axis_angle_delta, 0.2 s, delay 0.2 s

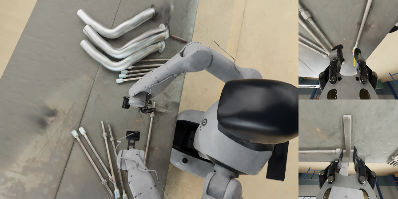R 420 -34 52, -14 -3 -99, 16 -99 1, 31. L 379 251 128, 0 -1 -100, -96 -29 0, 33. Camera 341 166 1086, 7 -23 -97, -94 -33 1

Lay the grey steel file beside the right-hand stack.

right position: -0.8 0.0 4.4; rotation: 0.56 -0.83 -0.08 0.4; gripper: 3.1
left position: -4.1 -6.0 -3.4; rotation: 0.03 0.06 -1.00 7.1; gripper: 3.3
